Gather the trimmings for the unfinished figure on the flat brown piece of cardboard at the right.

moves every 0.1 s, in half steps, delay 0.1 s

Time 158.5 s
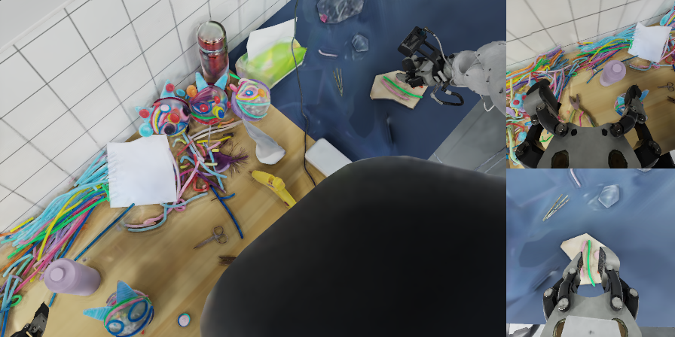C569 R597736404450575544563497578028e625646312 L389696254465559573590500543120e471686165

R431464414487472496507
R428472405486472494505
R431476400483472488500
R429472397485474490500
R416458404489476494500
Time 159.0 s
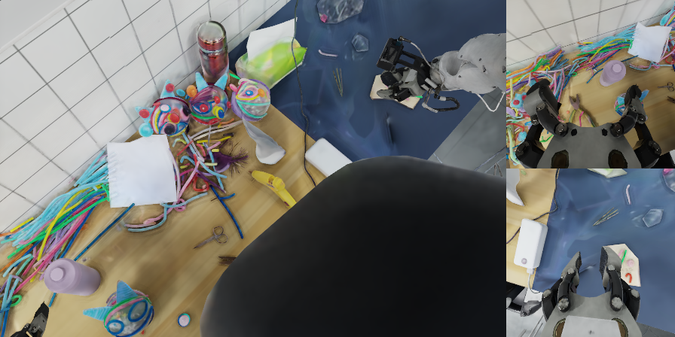C569 R578725384444579524544504590035e620613321 L389696254465559573590500543120e471686165

R410458406489478494500
R409458408489480494500
R407460406492480494500
R404462403492480494500
R402464403493482496500e490468490
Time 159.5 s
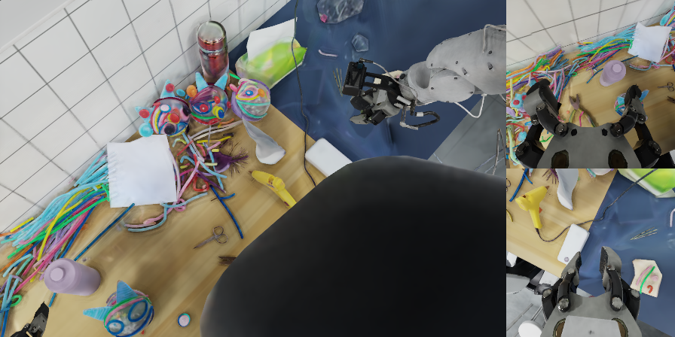C569 R556715361446584507527510596035e611596322 L389696254465559573590500543120e471686165

R403468405494482494500e493480493
R400470402493482496500
R400472402493482496500
R403482399494484494500
R403486399497484494500e474520525
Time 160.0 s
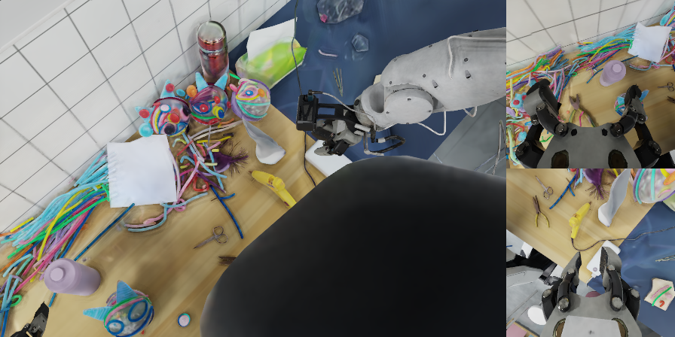C569 R533708338451587495515513598035e606591322 L389696254465559573590500543120e471686165

R403492393496482496500e464530532
R400496393494484497500
R406504393496484493500
R409510391496484493500
R410518389497484494500e382528527
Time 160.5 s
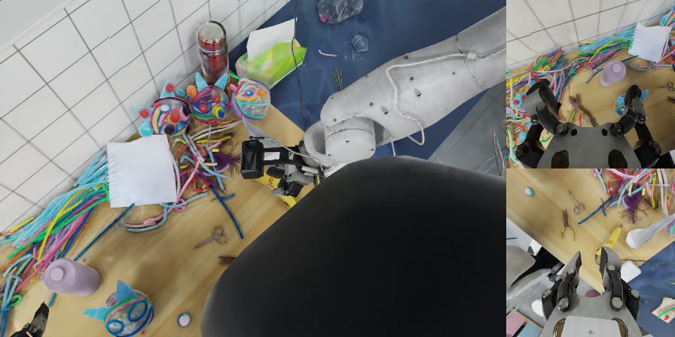C569 R508707315457590489504514599035e590595329 L389696254465559573590500543120e471686165

R412524391499484496500e378538520
R413532392499486496500
R413536395499486496500
R417544394500486494500
R417548396501488496500
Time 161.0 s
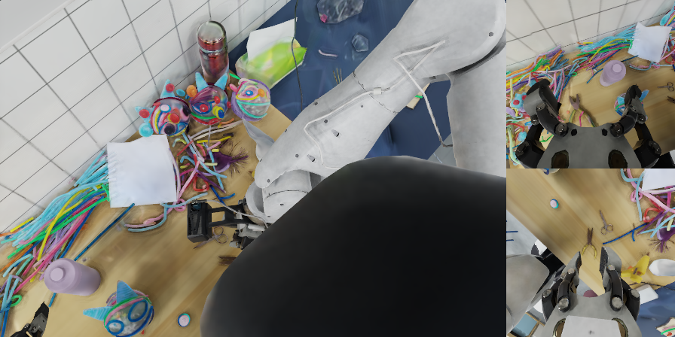C569 R486714290463591485493514599035e558603331 L389696254465559573590500543120e471686165

R423558397500490497500e383570462
R427564398501490499500e389572451
R437576400501490499500
R440582403504490499500
R456584420504492499500
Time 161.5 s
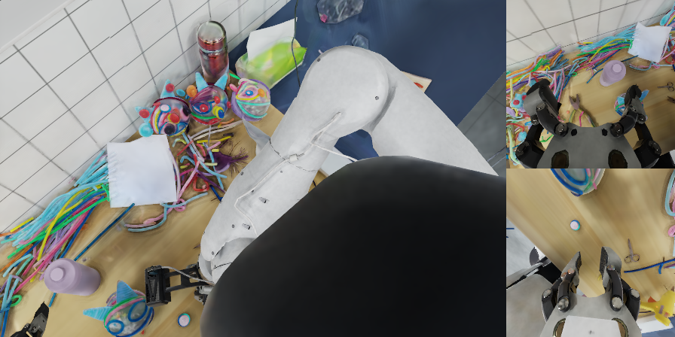C569 R468729266465593484485511598035e530618320 L389696254465559573590500543120e471686165

R467580431504492501500e431552422
R484566457504494501500e449530435
R496552473506494500500
R500528492
R503512497
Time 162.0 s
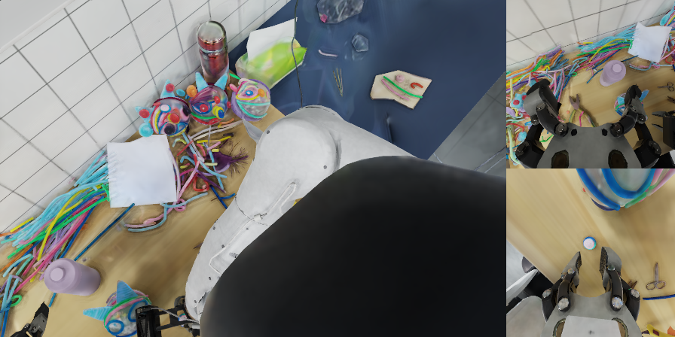C569 R462745254466593486480508598035e517629305 L389696254465559573590500543120e471686165

hold
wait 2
R493510498
R483520494
R485524490
R487526493
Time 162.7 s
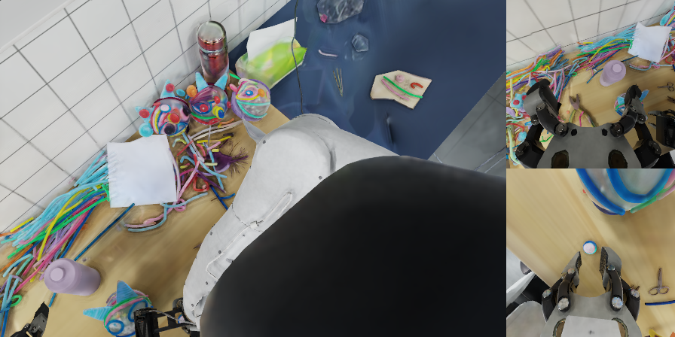C569 R460748253466593486480507598035e516631303 L389696254465559573590500543120e471686165

R493522498
R497518500
R500510500500500500465
R501504499500500500465
R501502499500500500475
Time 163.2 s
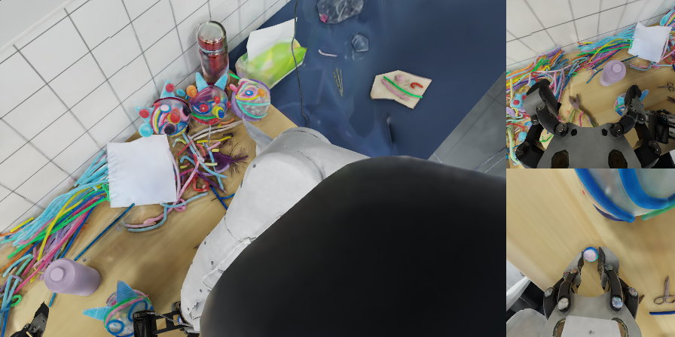C569 R458752253465593486480507598026e513631297 L389696254465559573590500543120e471686165

R501502499500500500475
R501500499500500500475
R503490500
R506480500
R517460506
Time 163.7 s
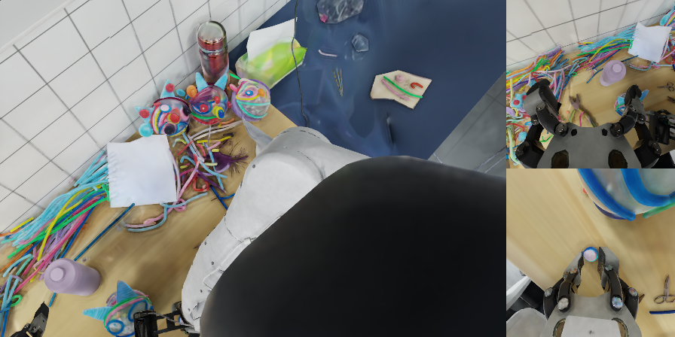C569 R459751252466593486480507598026e513630298 L389696254465559573590500543120e471686165

R527448510
R518464507
R506486503
hold
hold
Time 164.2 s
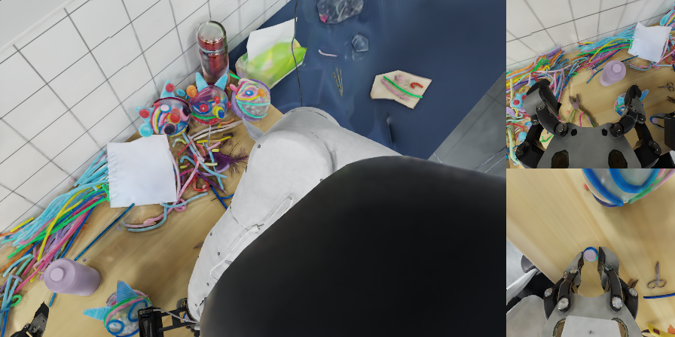C569 R463744254466593486480507598026e515623302 L389696254465559573590500543120e471686165

hold
R515480519500506500490
R533462537500510500490
R560454565501514501490
R579456582501516501490
R594468592501516499490
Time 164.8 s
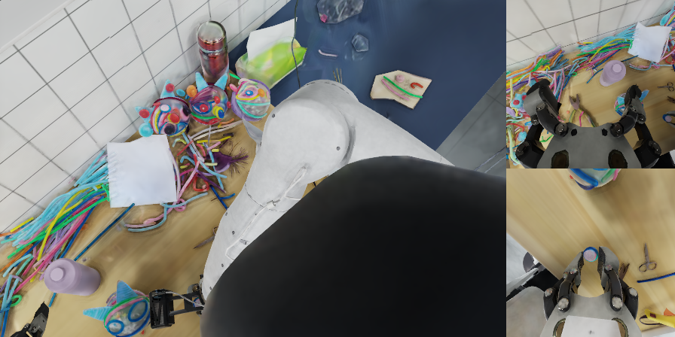C569 R471737263464592489487507599026e521617310 L389696254465559573590500543120e471686165

R596476597501516499490
R598484597501516499490
R600490598500516500490
R600496598499518499490
R600500598500520497490
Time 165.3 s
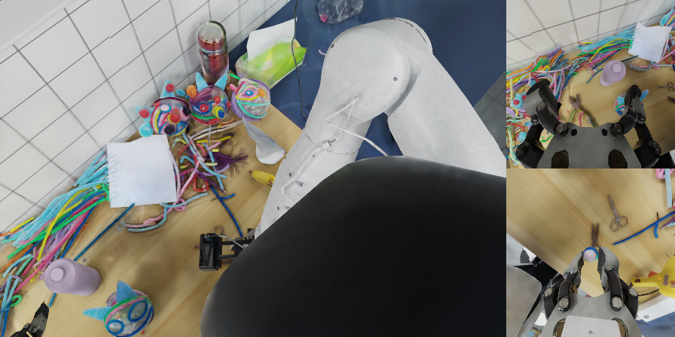C569 R494732286462592494501507600026e541607325 L389696254465559573590500543120e471686165

R598502600501522499490e607486542
R598502600501524499490e614488538
R597500601499526499490
R593496602499526499490
R588490609501528499490
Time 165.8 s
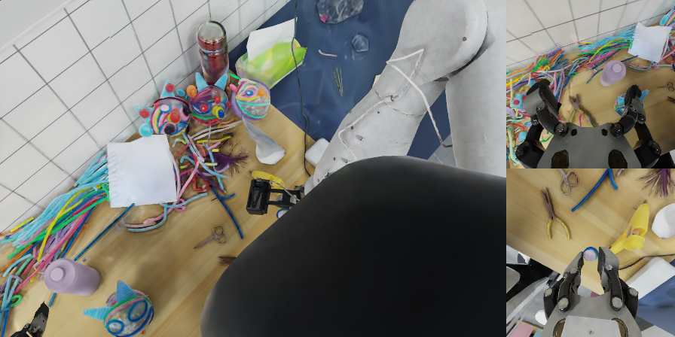C569 R518732310463593501520507598026e565602333 L389696254465559573590500543120e471686165

R583486615503528500490e609476495
R580480618503528500490e611478488
R578478616501530501490
R575478619501528501490
R578480619501528499490
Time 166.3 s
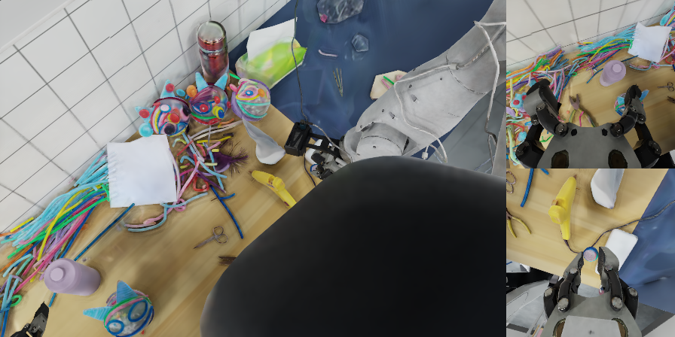C569 R538728337464593509543508590026e588597331 L389696254465559573590500543120e471686165

R580486620501526499490e567500483
R581492619503524500490e567514486
R582506618501522501490
R584516613500520500490
R590532608501520499490
